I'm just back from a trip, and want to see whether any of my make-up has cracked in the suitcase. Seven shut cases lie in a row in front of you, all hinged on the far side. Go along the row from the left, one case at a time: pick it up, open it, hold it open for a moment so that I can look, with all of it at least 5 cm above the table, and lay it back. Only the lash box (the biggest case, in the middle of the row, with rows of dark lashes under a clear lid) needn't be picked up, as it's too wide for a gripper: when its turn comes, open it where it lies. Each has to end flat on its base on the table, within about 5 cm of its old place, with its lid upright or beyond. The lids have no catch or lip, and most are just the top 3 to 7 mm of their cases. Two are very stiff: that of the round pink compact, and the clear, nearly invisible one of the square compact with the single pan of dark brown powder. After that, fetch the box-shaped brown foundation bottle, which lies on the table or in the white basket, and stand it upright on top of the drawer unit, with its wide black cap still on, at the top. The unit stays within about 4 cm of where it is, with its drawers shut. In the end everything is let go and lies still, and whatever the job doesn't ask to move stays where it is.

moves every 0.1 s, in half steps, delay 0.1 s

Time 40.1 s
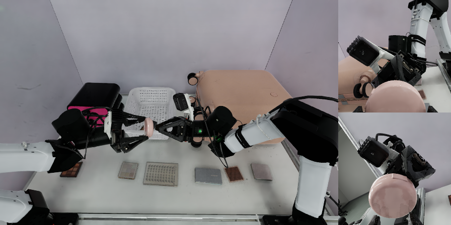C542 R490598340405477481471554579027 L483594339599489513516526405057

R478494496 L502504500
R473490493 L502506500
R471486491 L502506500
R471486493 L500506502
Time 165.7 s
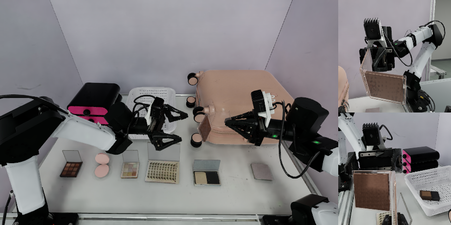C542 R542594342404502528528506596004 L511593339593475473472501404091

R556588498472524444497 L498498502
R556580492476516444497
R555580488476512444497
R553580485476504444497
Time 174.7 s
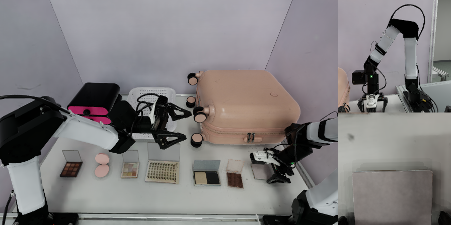C542 R600670342466594506514498599088 L514592339593474474474501404091

R500508496
R500508496
R500506496
R500508496
R500506496
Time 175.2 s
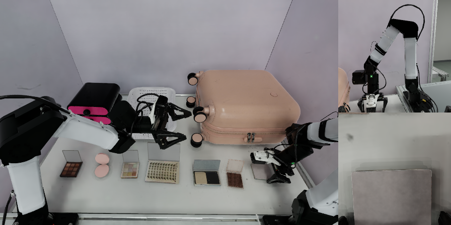C542 R600670342465594507515498599088 L514592339593474474474501404091

R500506496
R502508496
R502508496
R500506496496498498470
R500506496496498498470
R502506500498500498480
R502506498498500496490
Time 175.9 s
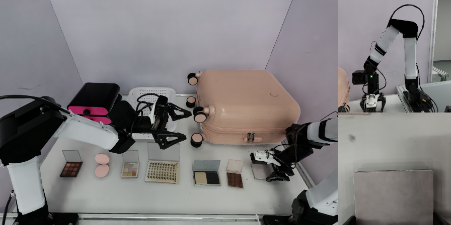C542 R600670342465593506515499599069 L514592339593474474474501404091

R502504498498500496490
R502502498498500496490
R502488500
R500472502
R493444511504504500490
R486414519512510499490
R467388535524518504490
R450374547533526509490
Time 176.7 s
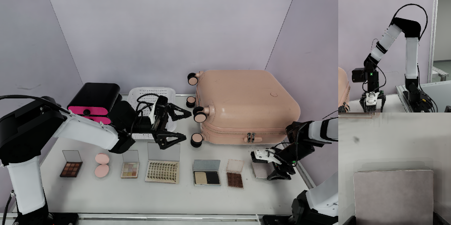C542 R600665342467594508515497599069 L514592339593475474474501404091

R435380551536532519490
R423390552537534528490
R417396551536532539490
R411400551539530544490
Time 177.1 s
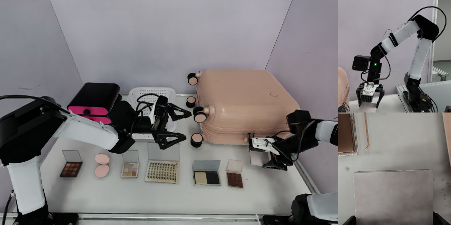C542 R593651348467590528525480595069 L514592339593475474474501404091

R406404546537526551490
R403406540536522555490
R401400536534516561490
R401394532534512563490
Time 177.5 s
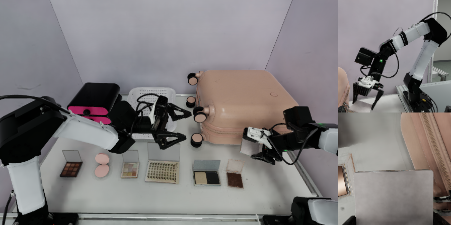C542 R583642352459580543537471588069 L514592339593475474474501404091

R398390522533506565490
R397384516531500567490
R398380506529496567490
R401378498525492568490
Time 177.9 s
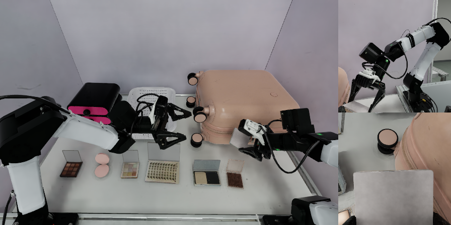C542 R568632354443561555549472582069 L514592339593475474474501404091

R402378486523486568490
R405374477521482568490
R408370469519480568490
R410362463517476567490
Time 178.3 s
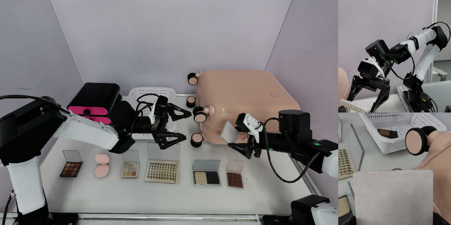C542 R557623352429544556552479583069 L514592339593475474474501404091

R413354454515472567490
R419350450513470565490
R422356443510468563490
R424364439508468561490
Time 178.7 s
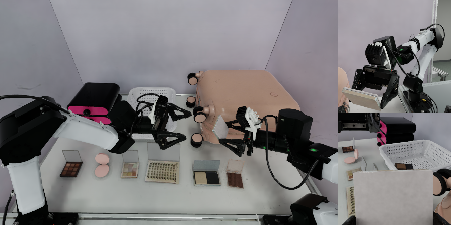C542 R543609346414521547546491588069 L514592339593475474473501404091

R422380443506468556490
R423398449505470552490
R430422467506480542490
R440436480508488535490
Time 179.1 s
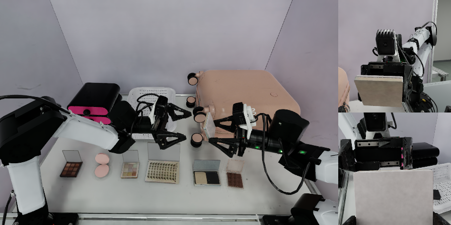C542 R530600339405504532532501595069 L514592339593475474473501404091

R455448492511496529490
R464454502511502527490
R482450502512504523490
R484452502512504523490
